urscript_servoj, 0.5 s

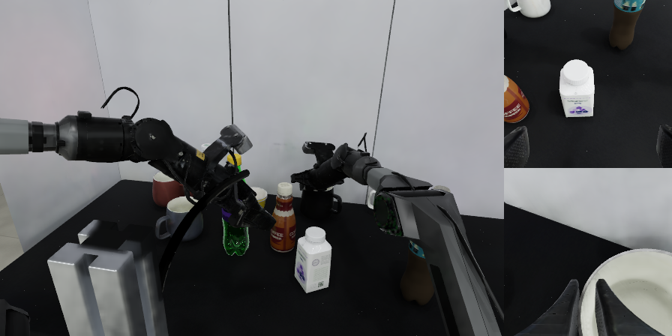R joints 20 142 -127 25 33 -21, 609 -58 87, 62 45 -64, 46 -87 -17, 11. L joints -45 76 -60 -21 30 28, 249 8 218, 38 -67 -64, -86 -51 2, 89. Camera -242 -90 512, 89 19 -41, 21 -98 0
servoj([0.3488, 2.4743, -2.2138, 0.4419, 0.5788, -0.3678]) # right
rq_move(228) # right
servoj([-0.7860, 1.3259, -1.0513, -0.3619, 0.5302, 0.4940]) # left
rq_move(27) # left

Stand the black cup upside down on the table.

servoj([0.3483, 2.4728, -2.3530, 0.3669, 0.7134, -0.2718]) # right
rq_move(255) # right
rq_move(26) # left
